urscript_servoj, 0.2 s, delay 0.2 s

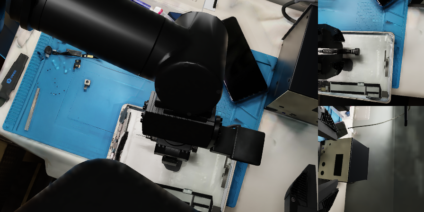R joints 72 -8 -7 -149 -7 -2 4, 268 -226 211, 95 14 -27, 15 -99 2, 82. L joints -76 16 -104 -105 106 74 37, 241 16 33, -1 0 -100, -100 -8 1, 11. Camera 154 16 838, 17 6 -98, 31 -95 0
servoj([1.2541, -0.1478, -0.1151, -2.6073, -0.1239, -0.0353, 0.0746]) # right
rq_move(0) # right
servoj([-1.3338, 0.2756, -1.8084, -1.8380, 1.8475, 1.2985, 0.6399]) # left
rq_move(220) # left

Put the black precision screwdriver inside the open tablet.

servoj([-1.3646, 0.2503, -1.8514, -1.8474, 1.7722, 1.2819, 0.5590]) # left
rq_move(240) # left
